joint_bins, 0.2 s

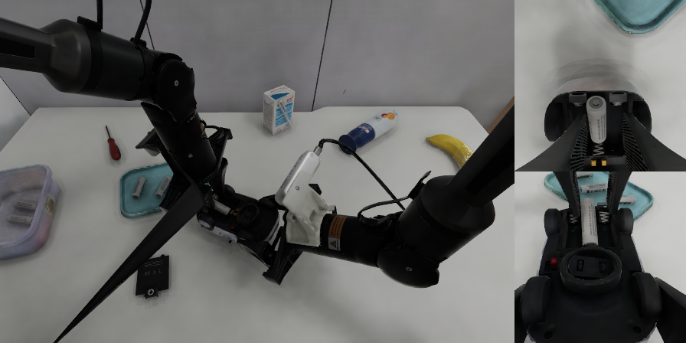R joints 39 113 -22 -18 -59 -8, 243 -24 68, 45 75 -49, 87 -48 8, 80. L joints -37 110 -71 -7 48 -96, 289 54 84, 2 -17 -99, 89 -45 10, 26. Camera 3 -15 465, 66 -2 -75, -2 -100 1

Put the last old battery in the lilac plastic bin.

128 128 128 128 128 128 98 128 130 129 128 126 129 67
